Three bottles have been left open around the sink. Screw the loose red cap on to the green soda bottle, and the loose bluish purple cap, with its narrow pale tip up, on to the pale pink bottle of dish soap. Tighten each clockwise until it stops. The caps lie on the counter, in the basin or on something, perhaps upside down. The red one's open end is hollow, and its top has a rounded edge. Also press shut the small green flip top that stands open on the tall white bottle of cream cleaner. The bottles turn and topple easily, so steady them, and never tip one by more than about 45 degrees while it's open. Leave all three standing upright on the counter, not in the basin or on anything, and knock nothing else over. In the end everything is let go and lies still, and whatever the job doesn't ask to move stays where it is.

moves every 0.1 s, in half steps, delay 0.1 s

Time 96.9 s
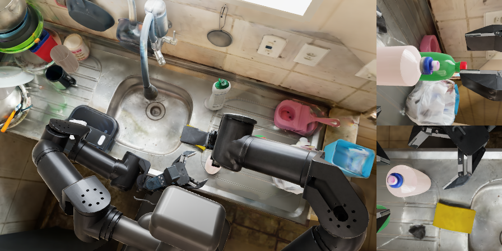C575 R525739290498600501528500596053e576645249 L516764285589525538539500408097e392723294

R499490529507510505500 L487500518500498500509
R497490532505512506500e508514506 L487498525500498500507
R498492530505510506500e510516507 L488500531500496500500
R497494529505510506500 L488498531
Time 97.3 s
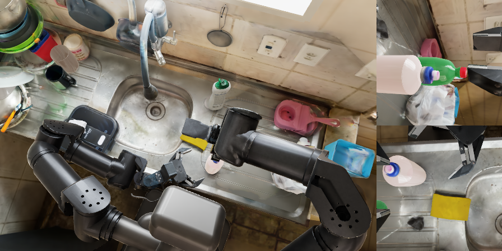C575 R524737296494600506535497594053e577646249 L514764289589525539540500408106e389720293

R498494528505510506500 L489500529501496498500
R499494529505510506500 L489500529
R500494527504510505500 L489500529502496501500
R499494526504508505500 L490498532
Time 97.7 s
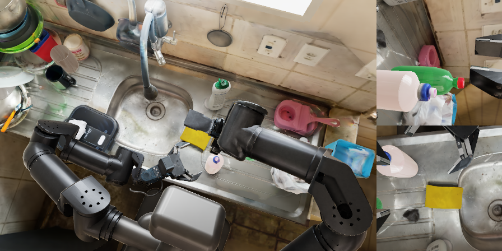C575 R524736302491599509542495591054e578648250 L511763295588524541542500409106e386718292

R499496526504508505500 L491498530500496500500
R498496523504508505500 L491500530
R500496524504510505500 L494500530503496500500
R499494526504510505500 L496498534
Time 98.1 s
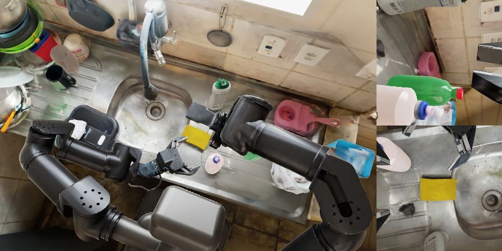C575 R524734306488598513547494588054e578648250 L510763300587523543544500410106e385716292

R500494527504508505500 L497498532501496498500
R499496526504508505500e503514510 L497498532501494498500
R498498523505508503500e503516510 L498500528
R497496522504508505500 L502498528500496500500
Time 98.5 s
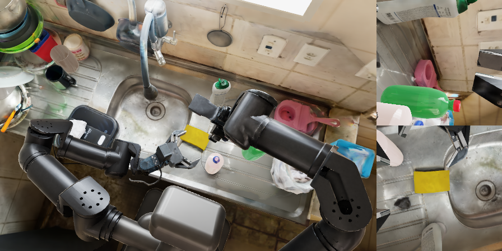C575 R523733311486598517552493585054e578650251 L510762306586522545546500411106e385715292

R498494523504508505500 L503498531
R499492526504508505500 L505498531501496498500
R499494526504508505500 L505498531
R499494526504510505500 L507498529500496500500
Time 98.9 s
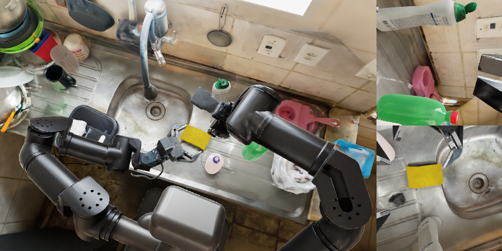C575 R523732316483597520557493582054e579651252 L510762312585522548549500413106e386715293

R500496524504510505500 L507496532503494500500
R498496523505508503500 L508498527
R498496523502506504500 L506500526500496500500
R498496523502508504500 L508496527
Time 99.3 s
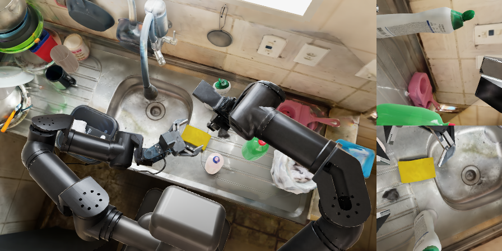C575 R523730320481595523562493578054e578652253 L512761318584521550551501414106e388715295

R499496526505508503500 L509496529501496498500
R499496526504508505500e504516508 L508496530
R500496524504508505500e503516510 L509498529500496500500
R498496523504508505500 L508496530501494498500
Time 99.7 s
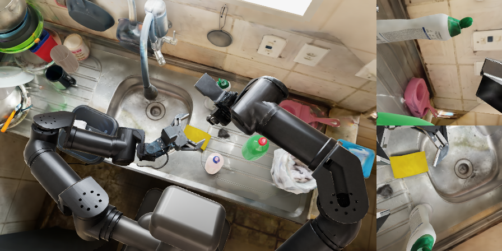C575 R523729325480594527566493575054e578653254 L513760323583520552553500415106e389715296

R498494523504508505500 L509498526
R497494525504508505500 L508500527500496500500
R497496525504508505500 L509498529
R499496526504508505500 L509496529500496500500
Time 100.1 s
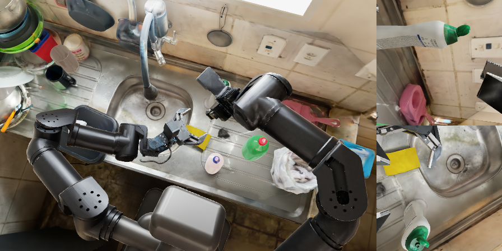C575 R523728329478593530571494571054e578654255 L515759328581520555556500417106e392716298

R500496524505508503500 L508496530501494498500
R500496524505510503500 L509498529
R499496526504508505500 L508498530500496500500
R500496524504508505500 L508496527
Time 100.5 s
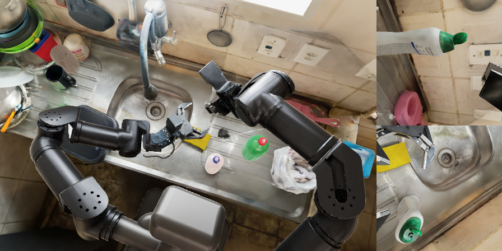C575 R522727335477591535575494565054e578656256 L517759335580519557558500419106e394716300

R500496524502508504500 L509496526503496500500
R500498524502508504500e499516512 L508498527
R497498525504508505500e500518510 L509498529500496500500
R496498524504508505500 L508496530500494500500
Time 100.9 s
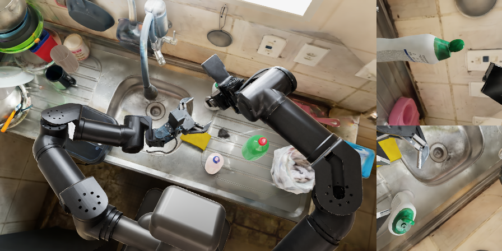C575 R523726339476590538579495561054e577657257 L518758339579518559560500420106e396716301

R499496526504508505500 L509496529
R497496525504508505500 L508498527501496498500
R499496522505508503500 L506498526
R498498513 L506500516
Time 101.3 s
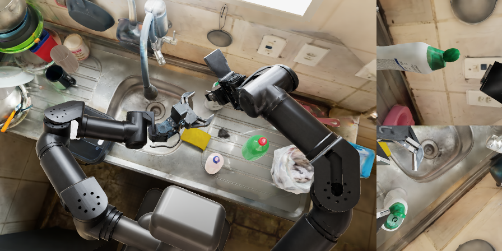C575 R522725344476588542582496557054e577659258 L520757345577517561562500422106e398717303

R498502513500504503500 L503500507
R499504519502504504500
R498506520503506502500
R499506519503506502500
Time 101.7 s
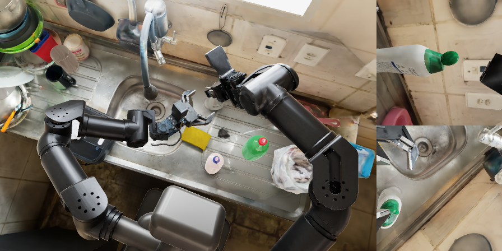C575 R522725347475586544585497553054e576660260 L520757346577517562563500422106e399717303

R498504516e500520510
R501504513500504503500e501520508
R495504511501504506500
R498504513
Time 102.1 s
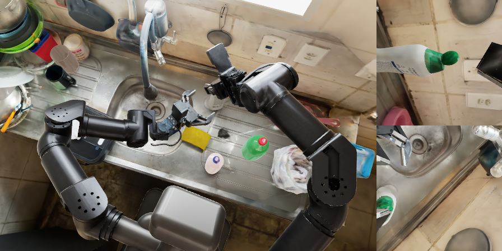C575 R522726350475585546586498551054e576663261 L520757346577517562563500422106e399717303

R499502512502504501500
R498502510
R499504509
R499502509502502501500
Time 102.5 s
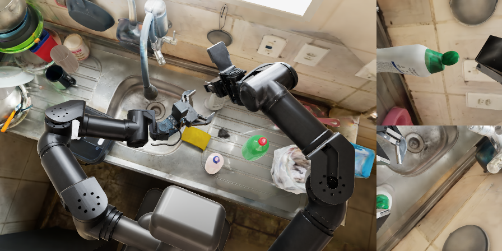C575 R522726352475585547587498550054e576664261 L520757346577517562563500422106e399717303

R500502507
R500504507
R500502507502502501500
R500502507e502514504
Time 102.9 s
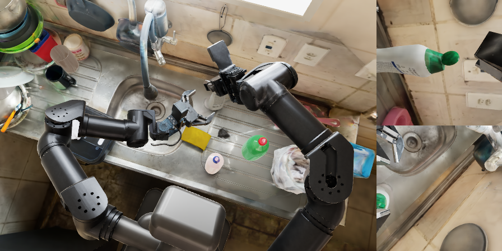C575 R522726353475584548587498549054e575664262 L520757346577517562563500422106e399717303

R501504506e502514504
R500502507500502503500
R501502506
R500500507500504503500
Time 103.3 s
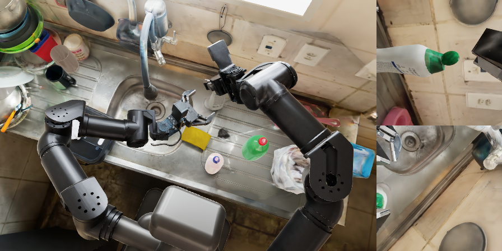C575 R522727354475584548588499548054e576666263 L520757346577517562563500422106e399717303

R500500507
R500500507
R498502506
R498502506502502501500
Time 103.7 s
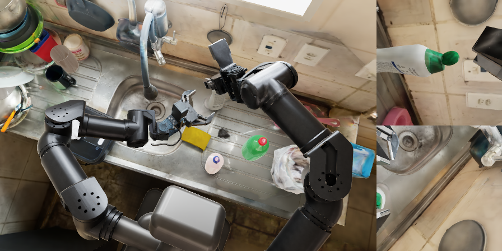C575 R522727355475584549588500547054e576667263 L520757346577517562563500422106e399717303

R499502504
hold
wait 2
L517508517e519508508
L556518552e560520525
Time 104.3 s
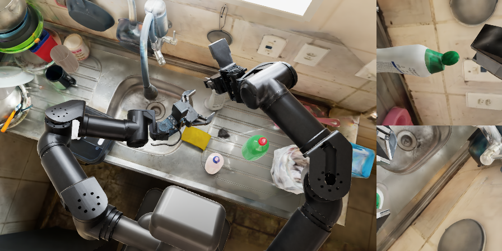C575 R522727355475583549589500546054e576667263 L522758348577517562563500422106e403718304

L588518574500498500500e592526536
L577508561e583520529
L539498528e540508513
L509498509
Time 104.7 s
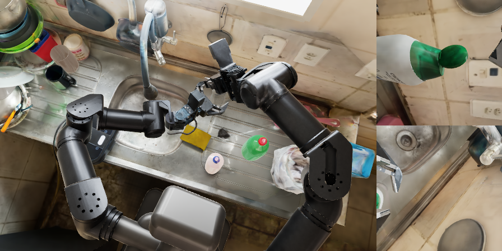C575 R522727355475583549589500546054e576667263 L535761358576518562563500423106e414721309

hold
hold
hold
R500500500500500500460 L500498500500500500460
R500500500500500500460 L500498500500500500460
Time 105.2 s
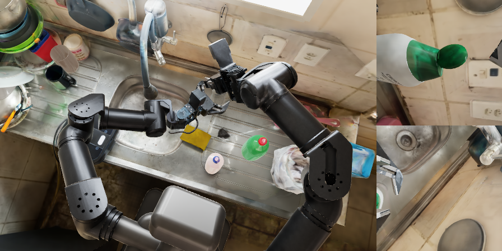C575 R522727355475583549589500546048e576667263 L535761358576518562563500423102e415721309

R500500500500500500460 L500498500500500500460
R500500500500500500477 L500498500500500500460
R500500500500500500492 L500500500500500500460
L500500500500500500460
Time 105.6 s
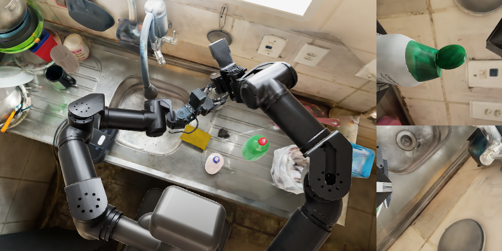C575 R522727355475583549589500546000e576667263 L535761359576518562563500423050e415721309

L500500500500500500460
L500500500500500500460
L500500500500500500460
hold
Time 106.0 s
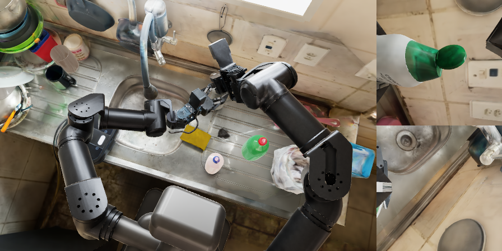C575 R522727355475583549589500546000e575667263 L535761359576518562563500423048e415721309

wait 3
R496506502
R492512504
R489518505
R491516506
R497518505
